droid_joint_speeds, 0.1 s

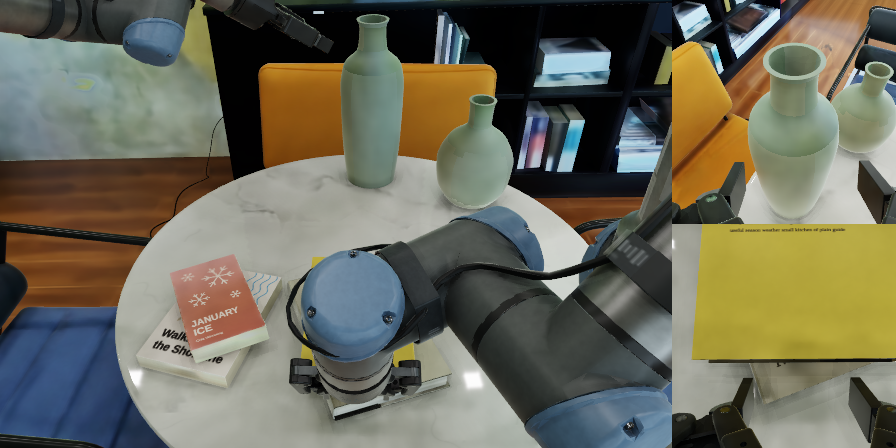R joints 19 -91 -136 -54 67 116, 114 -91 53, 42 -5 -91, -9 -100 1, 66. L joints -110 -121 -82 -24 53 32, 649 -71 305, 30 -76 -58, -93 -37 0, 76. Camera -297 -59 616, 80 -3 -60, -5 -100 -3

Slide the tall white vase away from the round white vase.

[0.00, 0.01, 0.00, -0.01, 0.00, 0.01, 0.24, -0.13, -0.27, 0.39, -0.06, 0.10, -0.11, 0.13]
